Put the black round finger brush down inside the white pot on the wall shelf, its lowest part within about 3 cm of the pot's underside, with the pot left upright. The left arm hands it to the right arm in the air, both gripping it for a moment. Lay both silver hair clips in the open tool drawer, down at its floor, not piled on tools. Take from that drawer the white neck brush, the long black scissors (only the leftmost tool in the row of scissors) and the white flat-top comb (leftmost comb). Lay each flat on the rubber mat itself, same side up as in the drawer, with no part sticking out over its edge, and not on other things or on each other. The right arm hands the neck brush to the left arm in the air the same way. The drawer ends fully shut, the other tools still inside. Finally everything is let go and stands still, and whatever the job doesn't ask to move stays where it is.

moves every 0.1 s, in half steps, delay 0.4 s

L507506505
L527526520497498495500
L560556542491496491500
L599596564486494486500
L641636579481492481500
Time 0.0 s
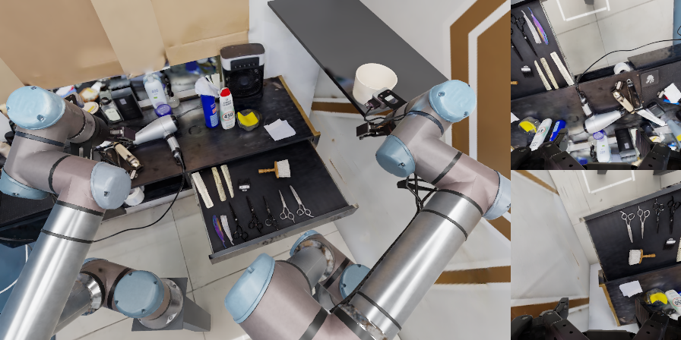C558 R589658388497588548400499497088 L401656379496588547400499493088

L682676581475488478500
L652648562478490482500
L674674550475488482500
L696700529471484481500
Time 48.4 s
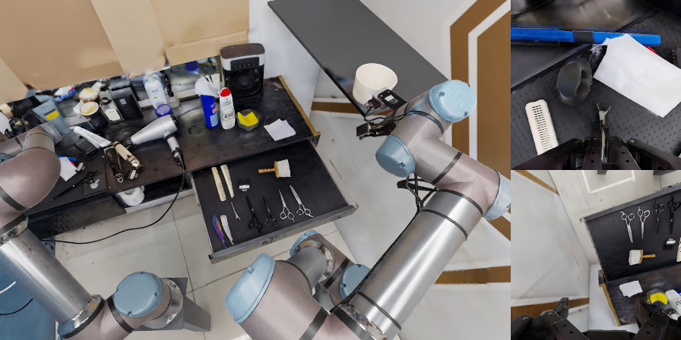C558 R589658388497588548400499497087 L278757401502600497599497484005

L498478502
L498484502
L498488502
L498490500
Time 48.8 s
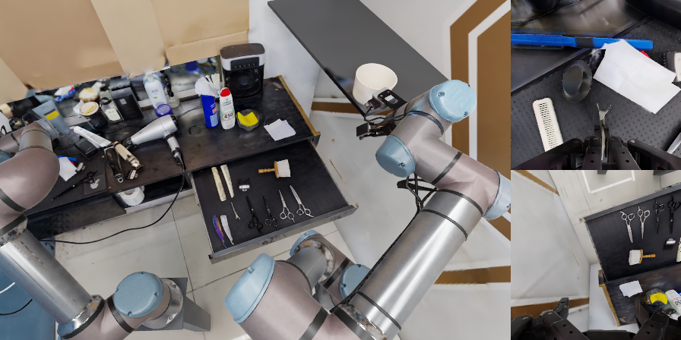C558 R589658388497588548400499497087 L278752401502600497599497484005

L500492500
hold
hold
hold
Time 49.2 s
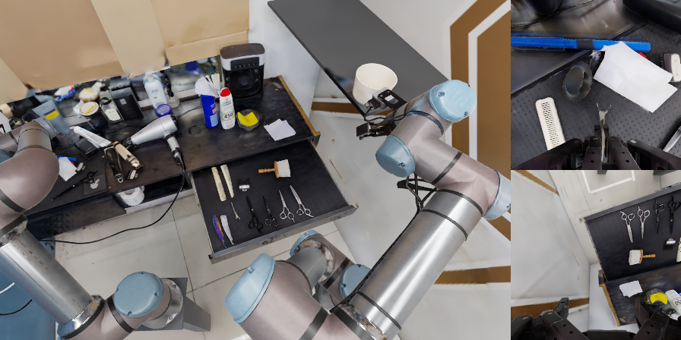C558 R589658388497588548400499497087 L278750401502600497599497484005

L500504500
L500504500
L500504500
hold
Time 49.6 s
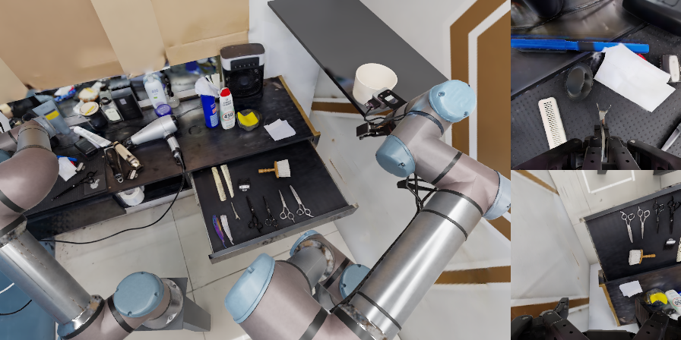C558 R589658388497588548400499497087 L277749401502600498599498484005

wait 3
L514500504500504500496
L550486520500518500496
L605468539500538500496
L671442555502564498496
L739424562502588498496
L703436548502576498496
L747432539502592498496
L785432518504608499496
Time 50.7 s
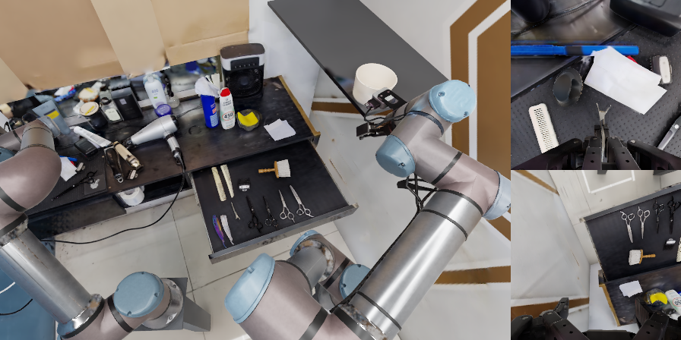C558 R589658388497588548400499497087 L283749404502600497597498477005

L734446508502590498496
L769446486504606499496
L697462480502578498496
L734464456502596498496
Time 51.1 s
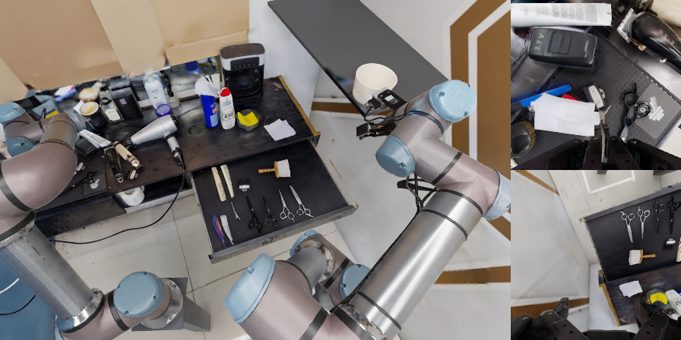C558 R589658388497588548400499497087 L310741410502600497584497446005

L758472427502612498496
L711478434502592498496
L723486408502604498496
L714498388503608496496
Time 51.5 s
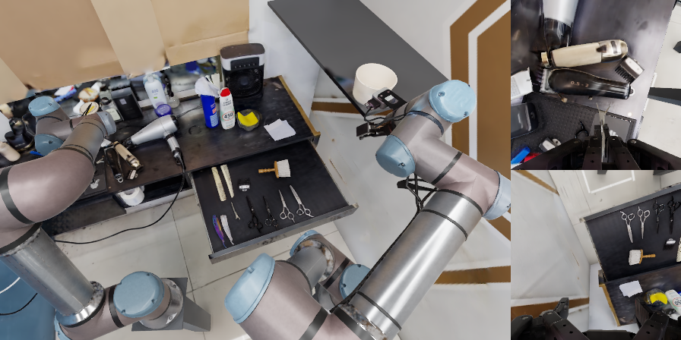C558 R589658388497588548400499497087 L340735410501600497555497417005

L711508369503614496496
L689516364503610496496
L653520374503596496496
L611518402502572498496
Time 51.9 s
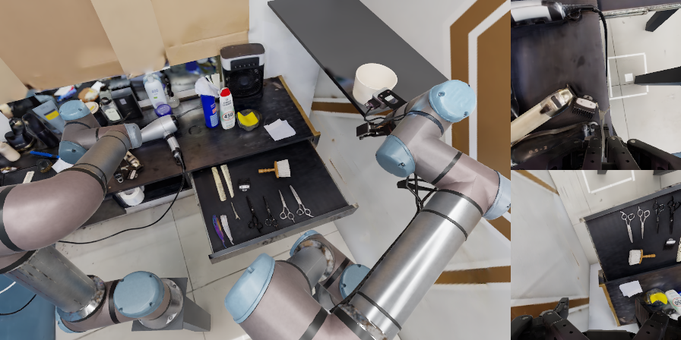C558 R589658388497588548400499497087 L368733402501600497517497401005

L569512434502548498496
L538506462502528500496
L519502481502514500496
L509500491502506500496
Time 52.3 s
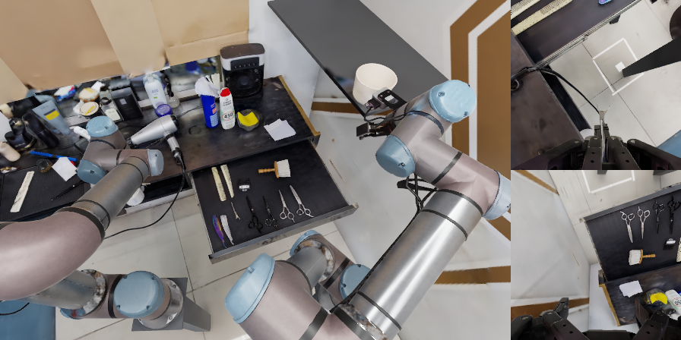C558 R589658388497588548400499497087 L393734385501600498468498405005

L503498496
hold
hold
hold
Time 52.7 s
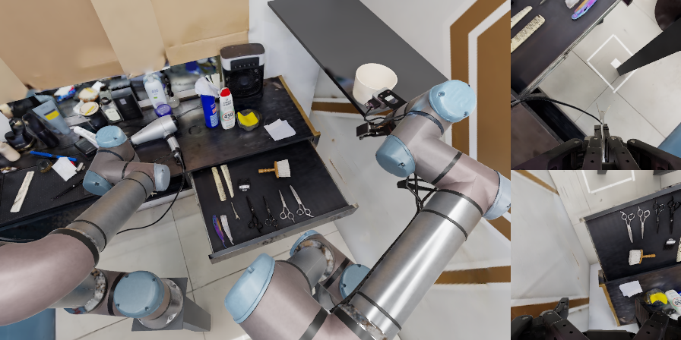C558 R589658388497588548400499497087 L397736381501600498458499409005

L509504509500506500496
L535518532500524498496
L575538562500550498496
L621562594500576498496
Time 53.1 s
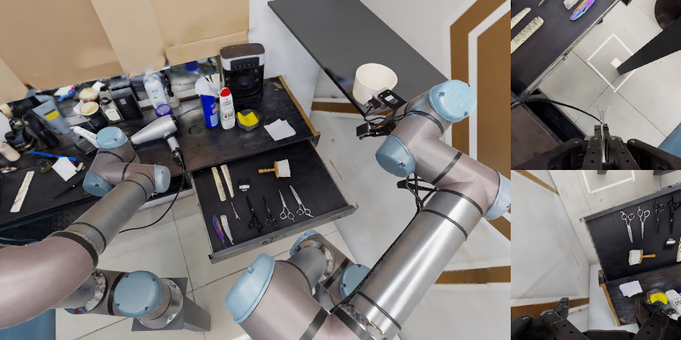C558 R589658388497588548400499497087 L398735380501600498457499410005

L668586614500602498496
L706608619500618498496
L670590592500596498496
L682600579500598498496
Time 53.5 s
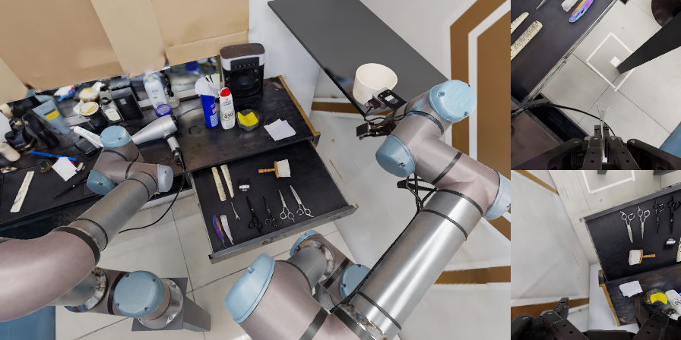C558 R589658388497588548400499497087 L401737384501600499449500414005

L680602563498596498496
L676602550498592498496
L648586535498576498496
L604562520500552498496
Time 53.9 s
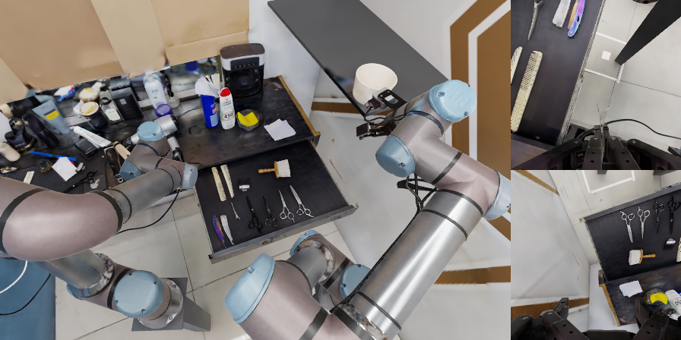C558 R589658388497588548400499497087 L425749398501600498415500448005

L563538510500532498496
L534522505500516498496
L516512502500508500496
L508506501
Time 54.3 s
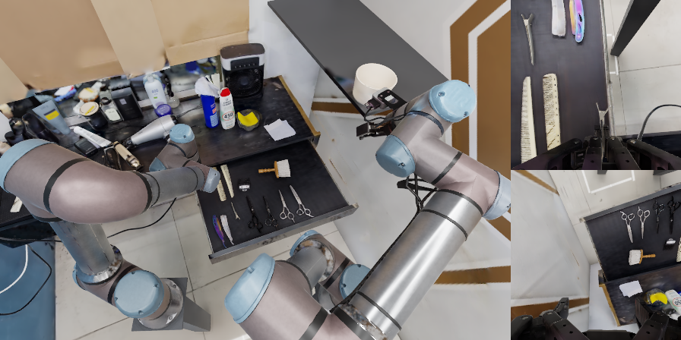C558 R589658388497588548400499497087 L442759404501600498403501478005

L504504501
L502504502
hold
hold
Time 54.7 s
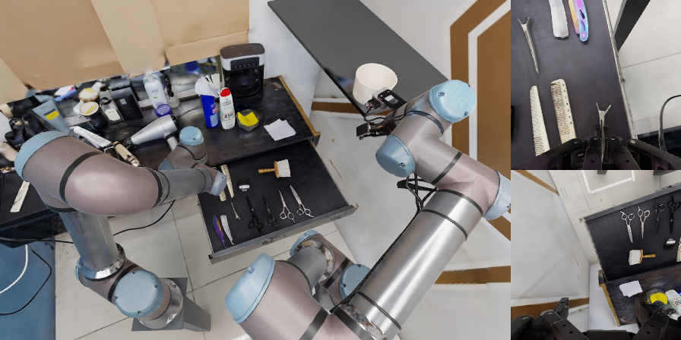C558 R589658388497588548400499497087 L448762404502600498401502487005

hold
hold
hold
R489508502500498500500
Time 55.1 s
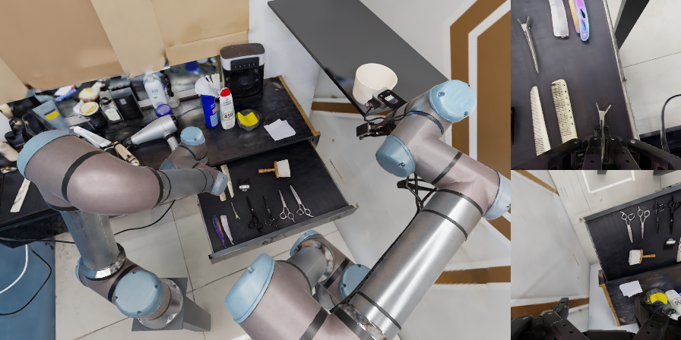C558 R589658388497588548400499497087 L448763405502600498401501488005

R460532508498490500500
R415566511496480499500
R369604512494470497500
R325636503492462497500
R299654489493456495500
R338624485495466495500
R341620471497466495500
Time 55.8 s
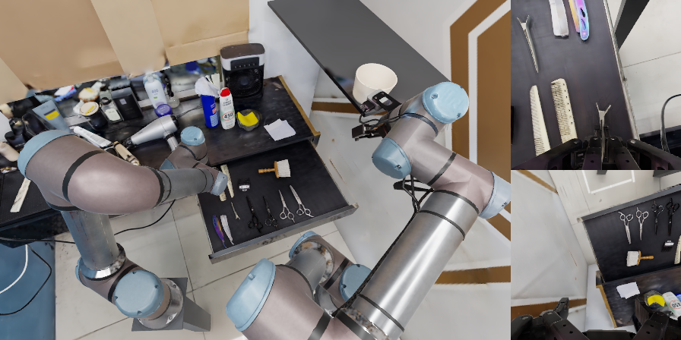C558 R584662389496588547400499493087 L448763405502600498401501488005

R358608463497470495500
R382590465496476497500
R417564473498482498500
R450540482498490500500
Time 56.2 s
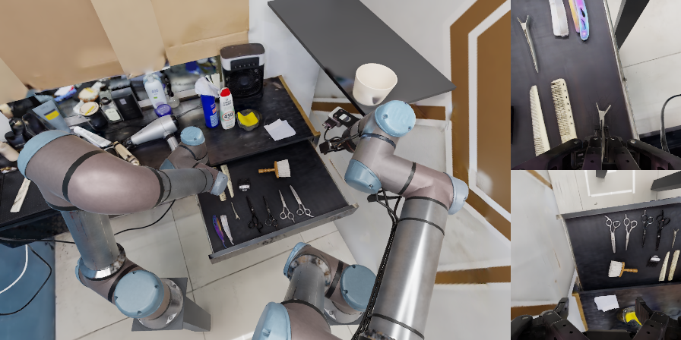C558 R564678389490590543403500477087 L448763405502600498401501488005

R473522490
R487510494
R494506497
R498504498
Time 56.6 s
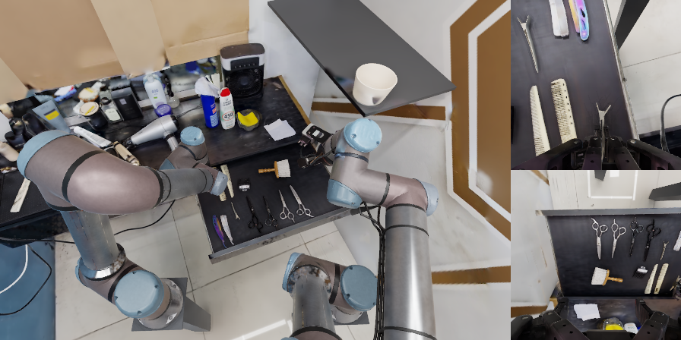C558 R549689385487590541406501467087 L448763405502600498401501488005

hold
hold
hold
R499500504500496498500
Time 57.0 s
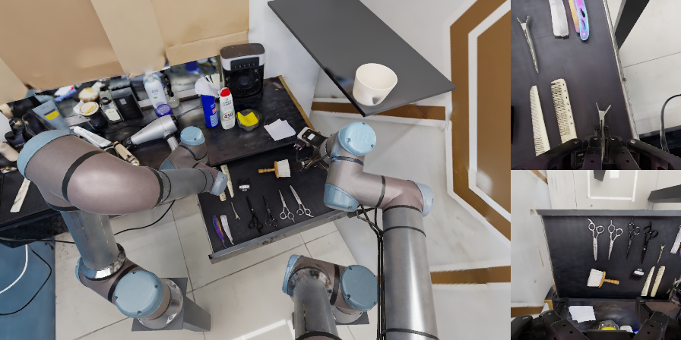C558 R547690384486590540406501465087 L448763405502600498401501488005

R496506515498490498500
R491514533497478495500
R483528556495464493500
R476542577493448491500
R467562596491434491500
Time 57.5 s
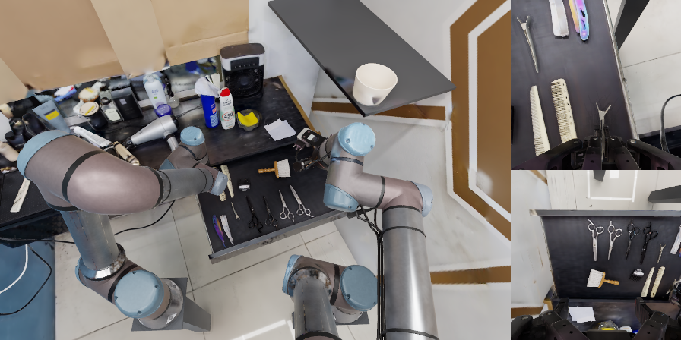C558 R547691384486591540406501465087 L448763405502600498401501488005

R456584613489422490500
R446608623489412490500
R435634627489406490500
R427656626491400493500
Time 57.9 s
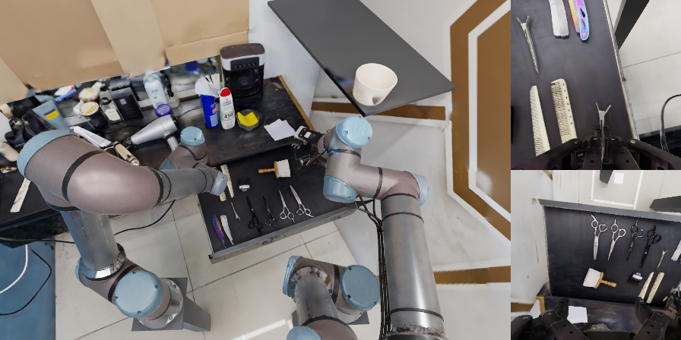C558 R545694389483592536412502453087 L448763405502600498401501488005

R421678619491398494500
R416694608492398499500
R412702594492402501500
R415704578493408503500
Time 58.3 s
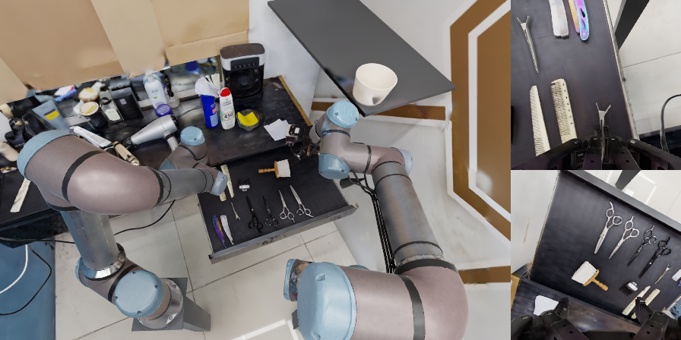C558 R539706404477594524434503425087 L448763405502600498401501488005

R418696560495416505500
R426678543495428505500
R439650529497440506500
R454612519497456504500
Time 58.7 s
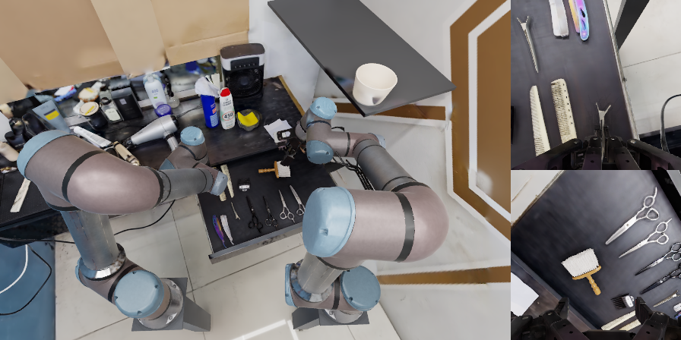C558 R528732418470595507475500403087 L448763405502600498401501488005

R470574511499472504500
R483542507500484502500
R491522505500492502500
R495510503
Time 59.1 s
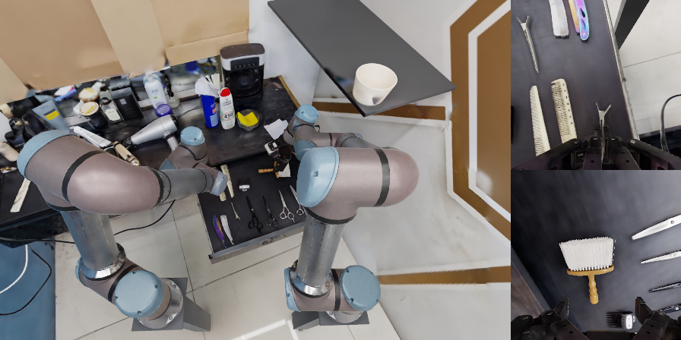C558 R520750423468595497501498400087 L448763405502600498401501488005

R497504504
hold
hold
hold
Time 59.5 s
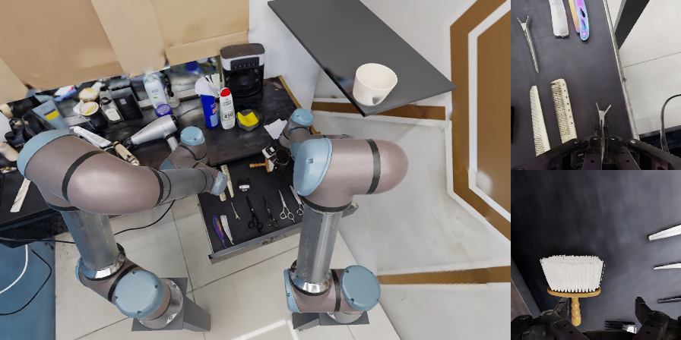C558 R518757424467594494510497401087 L448763405502600498401501488005

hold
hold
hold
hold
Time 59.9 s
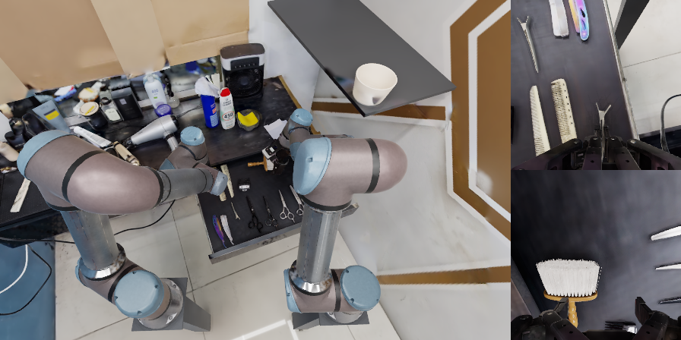C558 R518758424467594494511497401087 L448763405502600498401501488005

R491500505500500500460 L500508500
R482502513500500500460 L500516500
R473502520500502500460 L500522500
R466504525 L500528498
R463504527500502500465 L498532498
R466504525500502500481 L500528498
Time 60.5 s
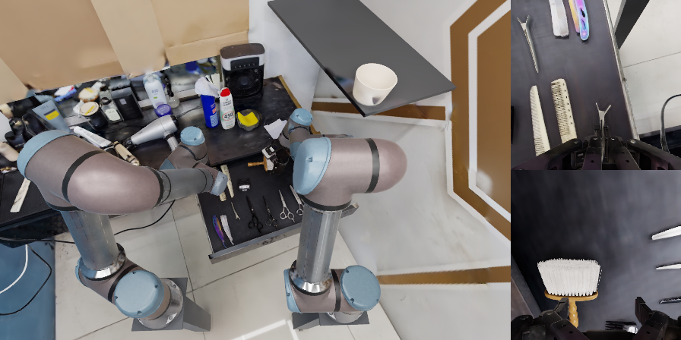C558 R517758425467594494511497401087 L448763405502600498401501488005

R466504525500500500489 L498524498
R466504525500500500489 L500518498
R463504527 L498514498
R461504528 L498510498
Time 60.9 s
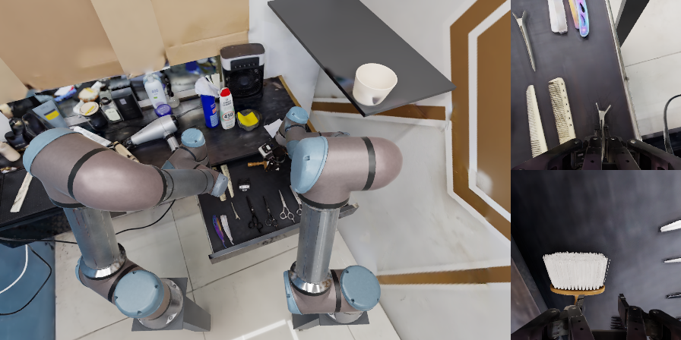C558 R514758427467594494510497401047 L448766405502600498401501488005

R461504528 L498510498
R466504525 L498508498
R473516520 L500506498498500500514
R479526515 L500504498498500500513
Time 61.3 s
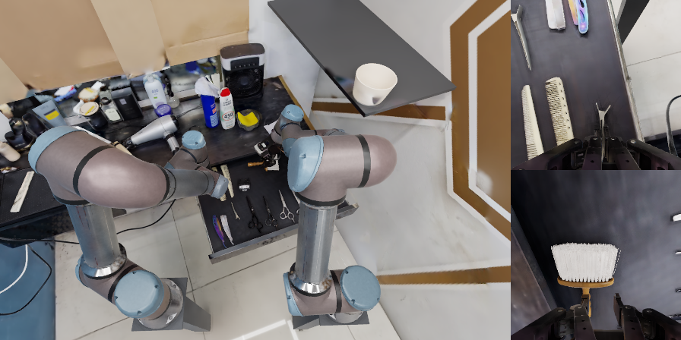C558 R509758430467594494510497401036 L448768405502600498401501488005

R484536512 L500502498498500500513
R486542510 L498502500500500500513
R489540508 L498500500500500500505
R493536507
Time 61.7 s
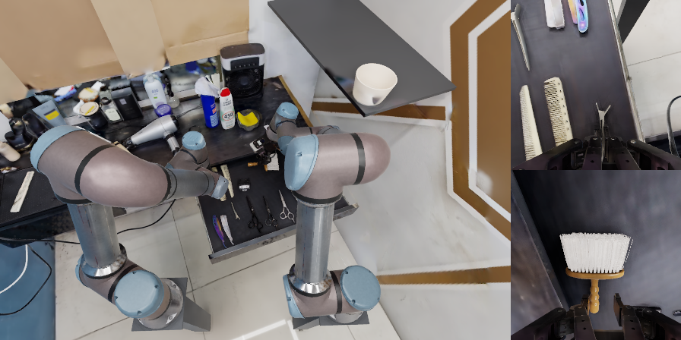C558 R505759433467594494510497401036 L448769405502600498401501488005

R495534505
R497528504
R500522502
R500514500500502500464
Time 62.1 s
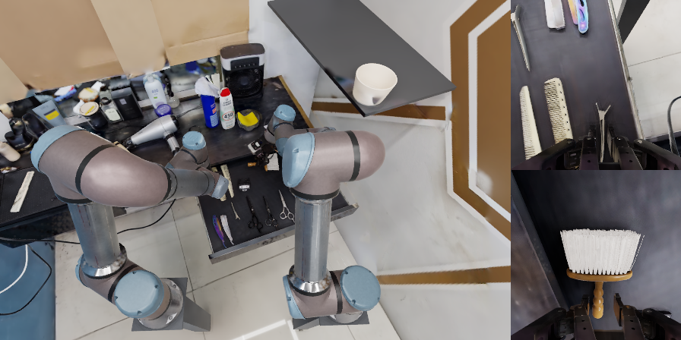C558 R503764434467594494510497401036 L449769405502600497401501488018

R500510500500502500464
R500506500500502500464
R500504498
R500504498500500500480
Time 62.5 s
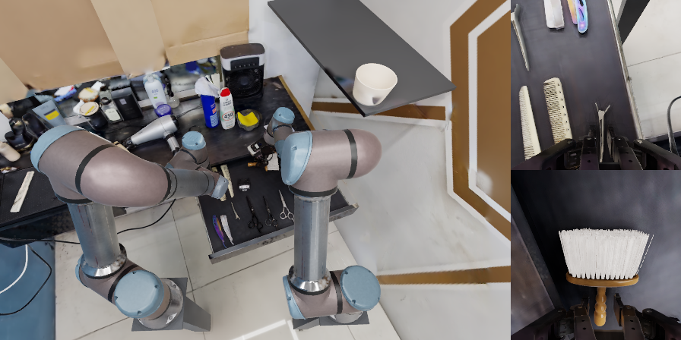C558 R503767435467594494510497401036 L448769405502600497401501488018

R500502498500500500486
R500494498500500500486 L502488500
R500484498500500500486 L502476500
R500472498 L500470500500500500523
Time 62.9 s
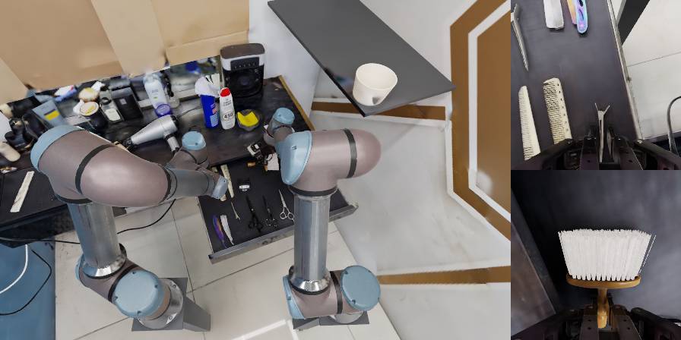C558 R503768435467594494510497400014 L448769404502600497401501488018

R500460498 L502468502500500500523
R500450502 L502468502500500500523
R500446502 L502470502500500500523
R499444504 L502472500500500500512
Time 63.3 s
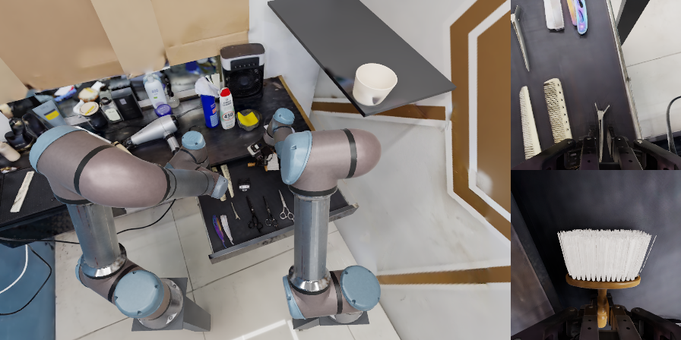C558 R503768435467594494510497400014 L448768404502600497401501488018

R499442504 L500472500
R499454506 L500478500
R499466506 L502486500
R499476506 L502492500
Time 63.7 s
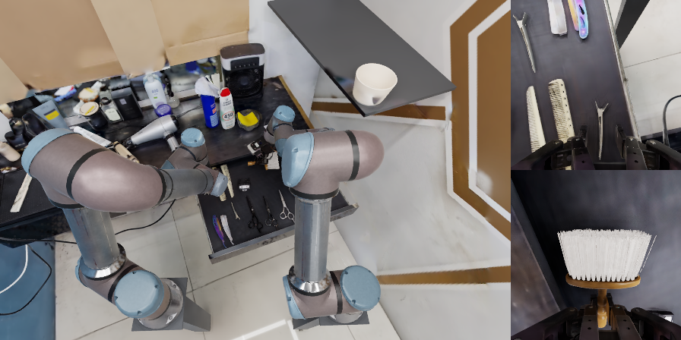C558 R503763434467594494510497401014 L448764405502600497401501488040

R499484504 L502496502
R499488504
R499490504
R500494502
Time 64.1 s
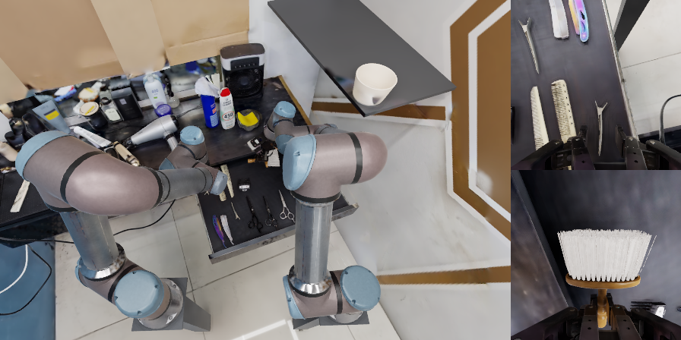C558 R503758434467594494509497400014 L448762404502600497401501488040

hold
hold
hold
hold
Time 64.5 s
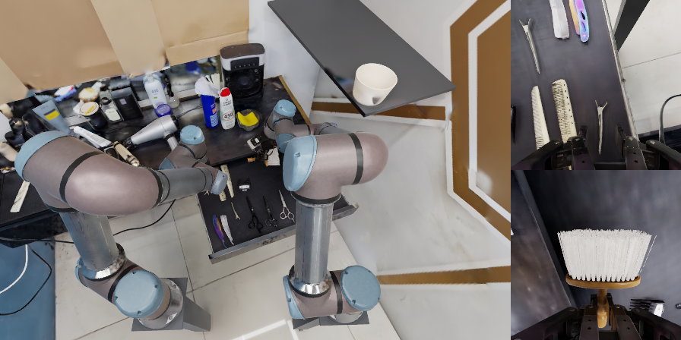C558 R503757435467594494510497400014 L448762405502600497401501488040

hold
L498498498
L499492496501504496500
L497482493502510490500
L496470489502518484500
L492456487505526479500
L490444484508534473500
L489430480511542469500
